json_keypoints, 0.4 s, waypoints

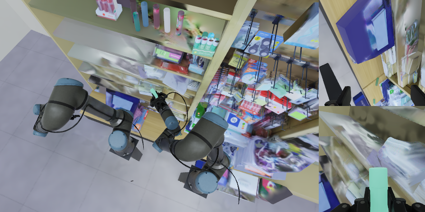R 405 224 775, 63 68 -38, 77 -55 32, 27. L 100 740 586, 48 -42 -77, 81 -12 57, 88. Camera -68 -25 1875, 34 15 -93, 41 -91 0
{"right": {"points": [328.9, 143.0, 820.7, 386.5, 237.1, 767.9, 423.0, 211.4, 783.0]}, "left": {"points": [42.7, 790.6, 678.7, 143.9, 733.7, 616.8, 56.6, 746.9, 555.4]}}

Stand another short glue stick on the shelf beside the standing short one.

{"right": {"points": [329.8, 162.0, 954.3, 409.2, 249.8, 932.0, 423.0, 236.4, 937.6]}, "left": {"points": [42.9, 790.6, 678.7, 144.1, 733.8, 616.8, 56.7, 747.0, 555.4]}}
